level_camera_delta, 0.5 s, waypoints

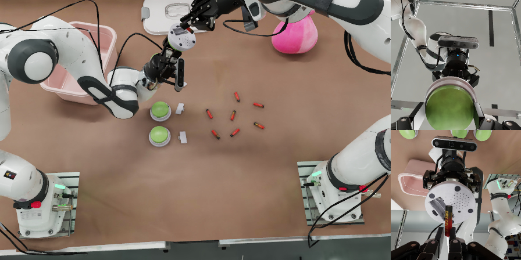R -34 702 616, -80 60 -6, 7 -1 -100, 9. L -59 784 613, 49 -87 2, 1 2 100, 67. Camera 1195, -1 92 39, 100 1 0

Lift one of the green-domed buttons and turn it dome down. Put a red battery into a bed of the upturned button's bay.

R496488500500501501491 L501498501500497501461
